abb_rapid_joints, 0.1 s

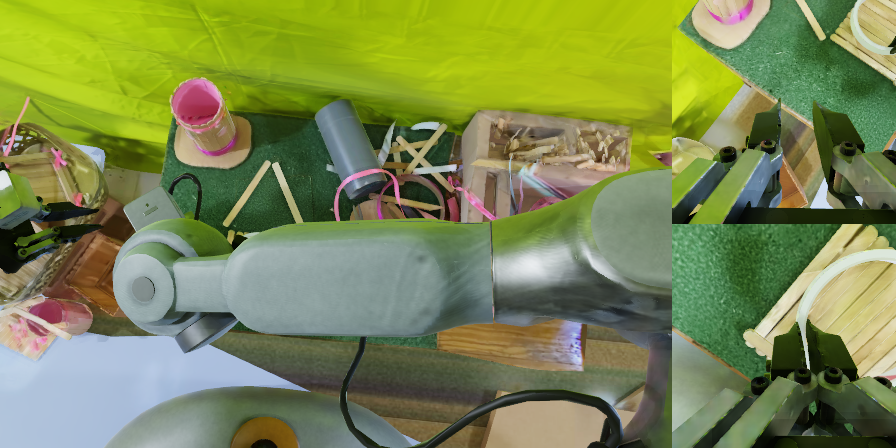R joints 22 76 -77 104 147 -32 67, 331 69 31, 8 6 -99, 63 -78 0, 4. L joints -95 -17 153 -122 -72 19 16, 380 222 135, 32 -48 -82, -83 -56 1, 19. Camera 272 -83 757, 20 2 -98, 10 -100 0
T_ROB_R: MoveAbsJ [21.7,76.3,-77.2,104.5,146.6,-31.5,67.4], vmax, fine, tool0;
T_ROB_R: g_MoveTo 4.4;
T_ROB_L: MoveAbsJ [-95.2,-16.7,152.7,-122.0,-71.7,18.8,16.4], vmax, fine, tool0;
T_ROB_L: g_MoveTo 19.3;

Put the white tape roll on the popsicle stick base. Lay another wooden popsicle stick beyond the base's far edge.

T_ROB_R: MoveAbsJ [23.0,77.5,-79.9,103.7,146.4,-30.0,65.0], vmax, fine, tool0;
T_ROB_R: g_MoveTo 0.0;
T_ROB_L: MoveAbsJ [-95.2,-16.9,152.5,-121.9,-71.7,18.8,16.3], vmax, fine, tool0;
T_ROB_L: g_MoveTo 20.0;
